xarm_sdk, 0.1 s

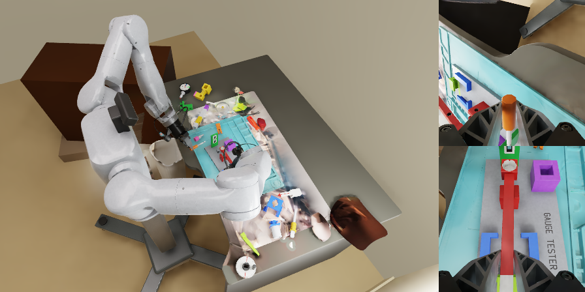R 400 -53 85, -2 51 -86, 100 3 0, 12. L 279 136 68, 32 -58 -75, -18 73 -65, 13. Camera 68 -577 1118, 26 51 -82, 89 -45 0
right.set_servo_cartesian([400.4, -53.0, 84.7, 179.9, -30.5, 92.0])
right.set_gripper_position(121)
left.set_servo_cartesian([278.8, 136.1, 67.9, -138.8, 7.3, -159.6])
left.set_gripper_position(133)

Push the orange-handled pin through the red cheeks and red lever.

right.set_servo_cartesian([401.8, -25.5, 78.1, 179.9, -30.5, 92.9])
right.set_gripper_position(0)
left.set_servo_cartesian([280.2, 103.0, 59.8, -131.2, 6.5, -161.1])
left.set_gripper_position(0)
